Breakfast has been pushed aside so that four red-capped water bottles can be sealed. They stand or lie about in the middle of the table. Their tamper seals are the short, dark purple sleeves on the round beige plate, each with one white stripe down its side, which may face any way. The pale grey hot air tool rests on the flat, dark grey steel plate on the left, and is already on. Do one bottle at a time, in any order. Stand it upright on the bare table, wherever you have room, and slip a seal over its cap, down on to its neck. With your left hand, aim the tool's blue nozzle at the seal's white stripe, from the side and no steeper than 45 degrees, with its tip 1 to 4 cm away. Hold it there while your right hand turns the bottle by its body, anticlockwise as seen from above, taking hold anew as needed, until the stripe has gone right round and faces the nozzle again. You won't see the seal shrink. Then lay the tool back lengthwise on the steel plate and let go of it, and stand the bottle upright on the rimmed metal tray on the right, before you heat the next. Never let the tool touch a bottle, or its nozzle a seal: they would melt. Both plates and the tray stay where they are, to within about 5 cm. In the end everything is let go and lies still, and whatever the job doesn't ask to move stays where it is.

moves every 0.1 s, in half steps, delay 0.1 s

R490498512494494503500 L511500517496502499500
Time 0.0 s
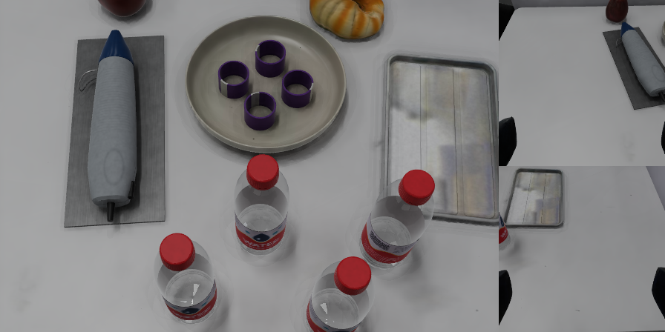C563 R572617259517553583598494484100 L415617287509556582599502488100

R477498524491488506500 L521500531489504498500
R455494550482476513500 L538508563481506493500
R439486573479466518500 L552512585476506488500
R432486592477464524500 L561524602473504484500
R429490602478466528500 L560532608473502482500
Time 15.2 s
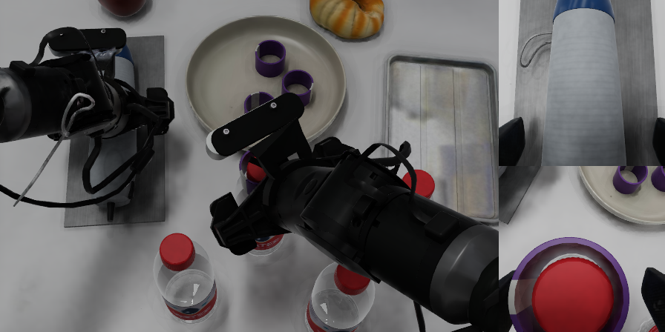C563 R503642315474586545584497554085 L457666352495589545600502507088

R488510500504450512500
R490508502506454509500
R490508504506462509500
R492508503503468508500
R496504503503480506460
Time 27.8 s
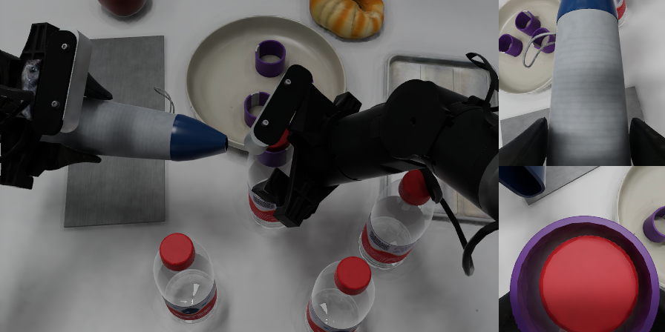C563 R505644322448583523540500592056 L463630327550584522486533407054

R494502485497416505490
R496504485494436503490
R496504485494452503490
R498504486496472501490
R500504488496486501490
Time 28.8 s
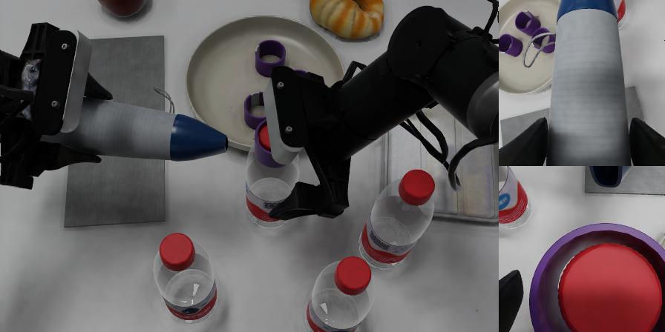C563 R504645320443582494493502600084 L463630327550584522486533407054

R498500512501610504500
R500498514501626504500
R506502513500616502500
R506498513503594504500
R510500511504574501500
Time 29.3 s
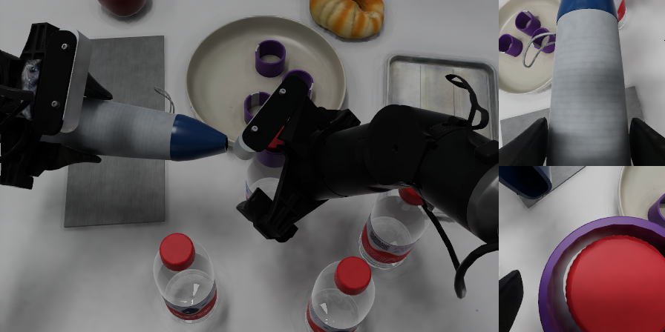C563 R504646320456584532561502579084 L463630327550584522486533407054

R508496511507566503500
R507500505503562504500
R505496507505564505500
R505498507505572505500
R507500505503582504500
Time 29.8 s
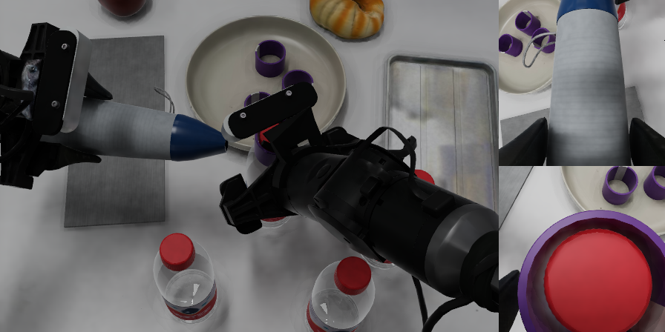C563 R505645322477583551591499542084 L463630327550584522486533407054

R507502505502572502500
R509504505502558500500
R508506501500534500500
R506506499498516500500
R504506499
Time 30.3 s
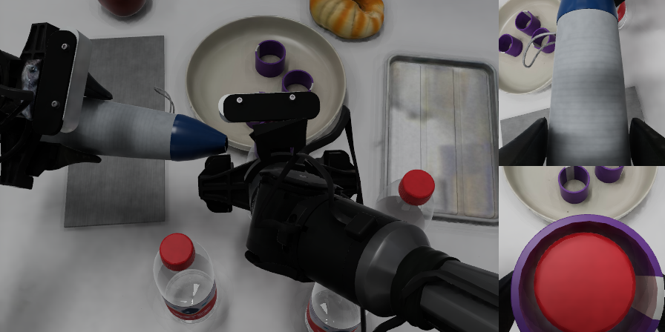C563 R506645322498581558600500503084 L463630327550584522486533407054

R502506500
R500506500
R500506500
R502506500
R502506500
R502506500
R502506500
R502508500
R502508498
R502506498
R502506500
R502506498
R502506498
R502506500
R502506500
R502506498
R502506498
R502504500
R502504500
R502506498
R502506498
R502506498
R499506504
R496506511
R495504509500500498460
R499502504500500500460
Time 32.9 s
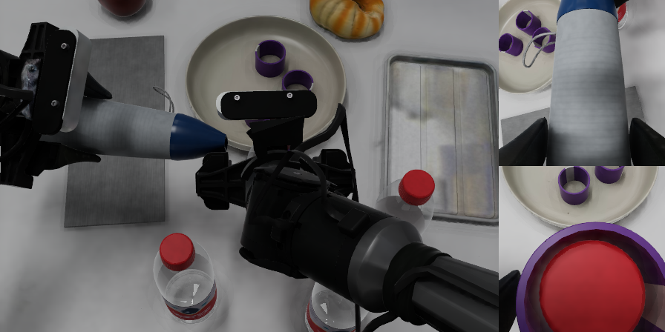C563 R505645323499582558600500502077 L463630327550584522486533407054

R502502502500500500466
R500502502500500500480
R498496500500482500480
R498492500500464500480
R498494498500436500490
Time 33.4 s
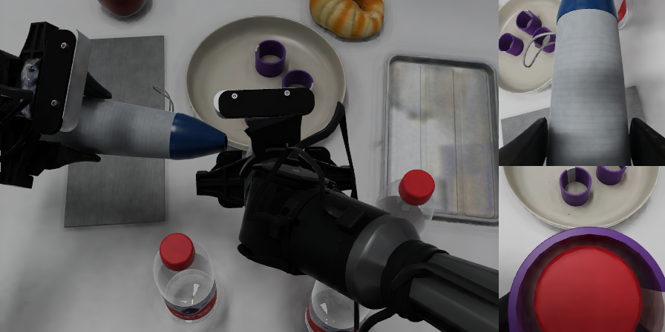C563 R505645324497582558600499506055 L463630327550584522486533407054

R497496496498422500490
R495494497500438502490
R493496493500442502490
R493496495503448504490
R493498493502442502490
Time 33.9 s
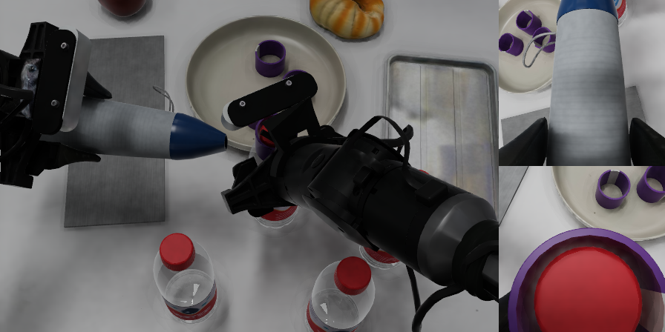C563 R505645324475584549588499547055 L463630327550584522486533407054

R491496493503444504490
R491498493503434504490
R491496493503444504490
R489496494501426504490
R491496493499416504490
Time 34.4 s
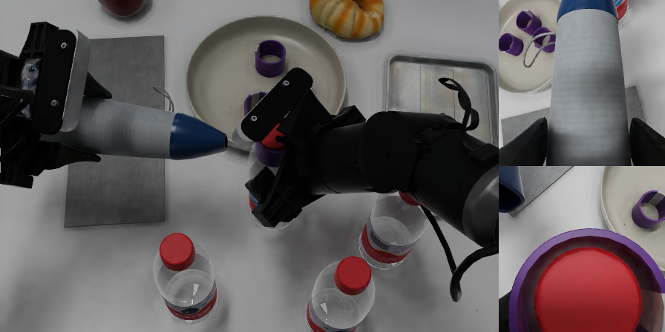C563 R504645323456583534560500580055 L463630327550584522486533407054

R491496491499402504490
R492496487499408506490
R494498485499416504490
R496498485499436504490
R496498485496450503490
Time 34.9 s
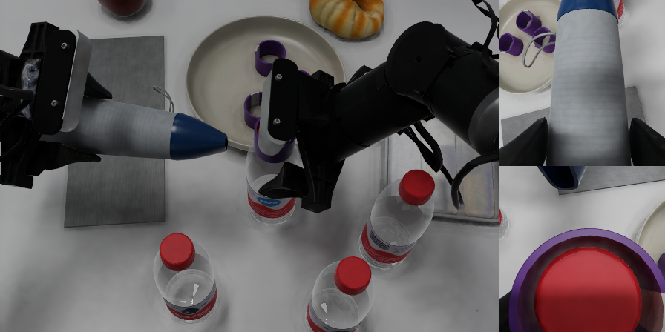C563 R503645323443582502504501600055 L463630327550584522486533407054

R498498488496472503490
R498498490496486503490
R498500490496494501531
R499500492496496501531
R499500496498524502522
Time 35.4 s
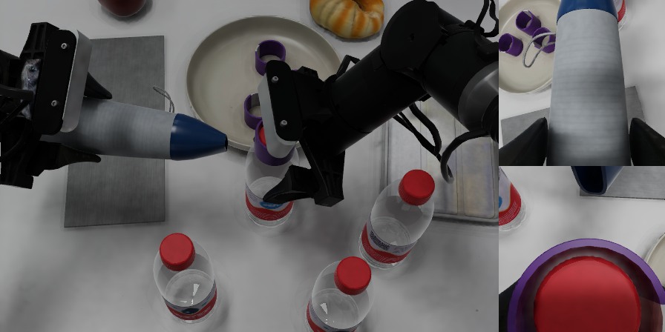C563 R503645322443582492488502599072 L463630327550584522486533407054

R500502502500552502500
R499502508500588502500
R496498515502612502500
R499496516503626504500
R504496515502618502500
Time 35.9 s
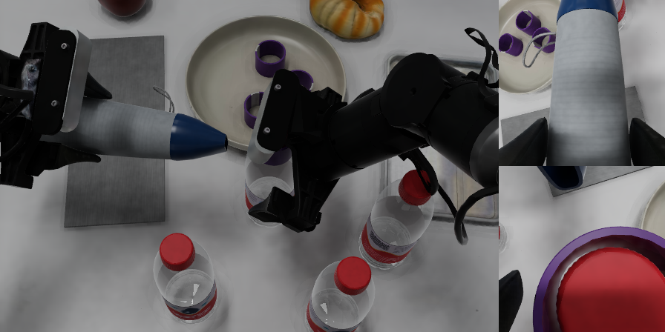C563 R503646321447583517533503594084 L463630327550584522486533407054

R506494515503592504500
R510496511502574502500
R508494511505564503500
R507496505504564501500
R505492507507562503500
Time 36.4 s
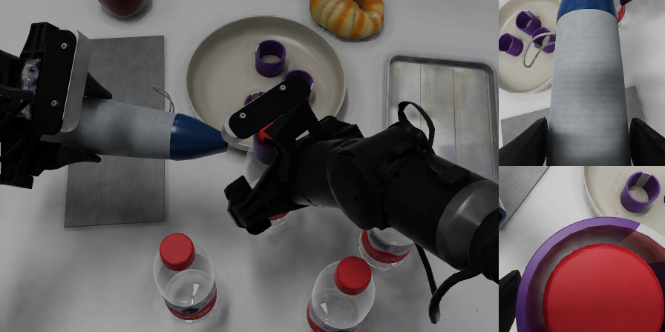C563 R504647323468584544582501558084 L463630327550584522486533407054

R505492507507572503500
R507496507505582503500
R507498507505572503500
R507498505504558501500
R507500503502532500500
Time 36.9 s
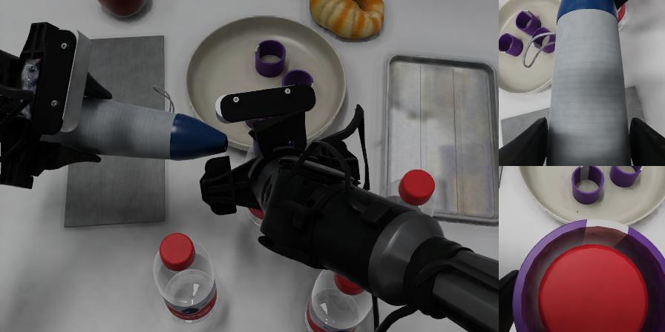C563 R505645324494582557599500512084 L463630327550584522486533407054

R504500501500516500500
R500500502500506500460
R500498502500502500460
R500500502500502500465
R500502502500500500480
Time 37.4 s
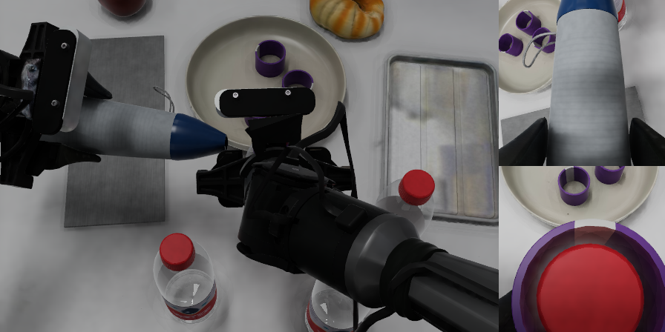C563 R505645324499582557600499502055 L463630327550584522486533407054

R500496502500482500481
R498492502500464500481
R498494498500436500490
R495496497500422500490
R493494497502438502490
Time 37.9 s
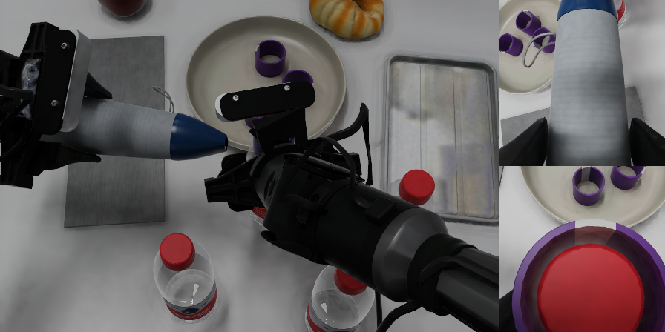C563 R505645324488583555597498524055 L463630327550584522486533407054

R491496493501444504490
R491496493501450506490
R493498493501442504490
R491496493503444506490
R491498491503434504490
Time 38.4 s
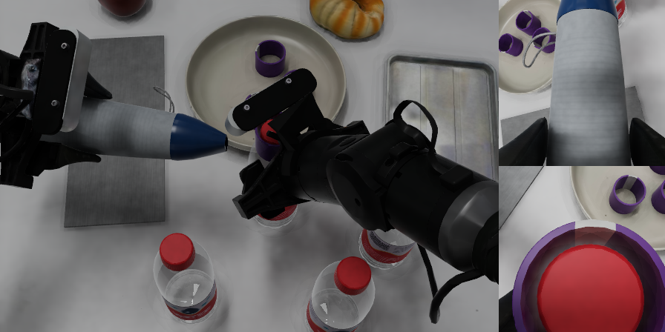C563 R505645324467584543579500561055 L463630327550584522486533407054

R491496493503444504490
R489496494501428504490
R491496493499416504490
R491496491501402504490
R492496487501408504490
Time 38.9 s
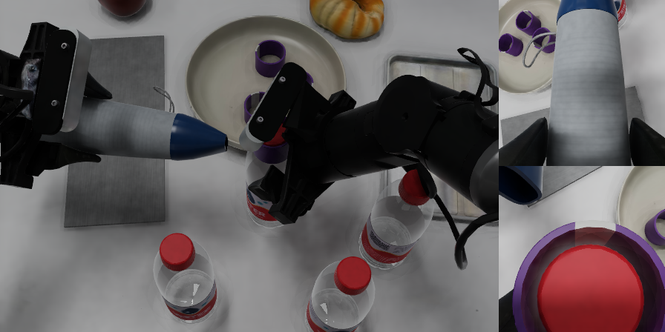C563 R504645323448583521539501592055 L463630327550584522486533407054

R494496487499416504490
R496498486497436505490
R498498486496450503490
R498498488498470502490
R496498490496486503490
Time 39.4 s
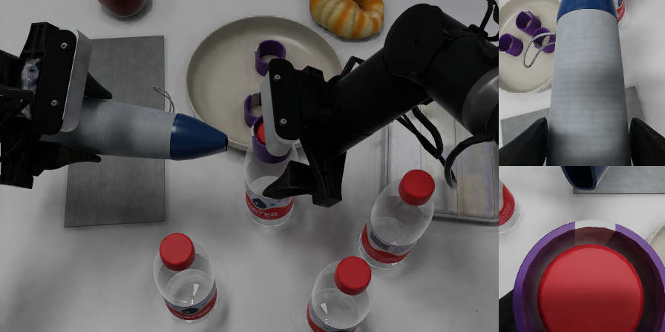C563 R503645323443582494491501600055 L463630327550584522486533407054

R497500492496496503531
R497500492496498503531
R497500494496498503522
R497500496
hold
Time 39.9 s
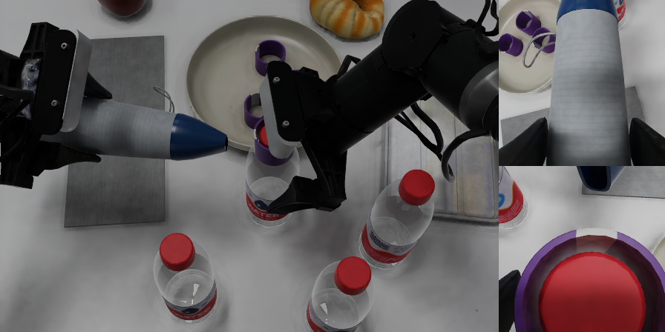C563 R503645322443582491487502599084 L463630327550584522486533407054

hold
hold
hold
R496498499
hold
hold
